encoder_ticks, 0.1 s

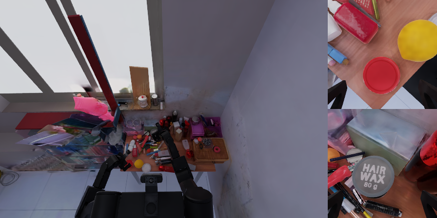R joints -34 -4 19 -69 -10 12 56, 592 7 126, 61 39 -69, 53 -85 0, 99. L joints 2 -36 -8 103 42 -32 -75, 349 257 80, 29 -31 -91, -73 -69 0, 92. Camera -74 -65 1241, 64 1 -77, -1 -100 -2
1666,2002,2267,1265,1936,2187,2681,99,2074,1640,1961,3224,2524,1681,1193,92

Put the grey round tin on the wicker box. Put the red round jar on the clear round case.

1619,1992,2295,1336,1912,2185,2672,99,2100,1593,1895,3213,2544,1693,1202,91
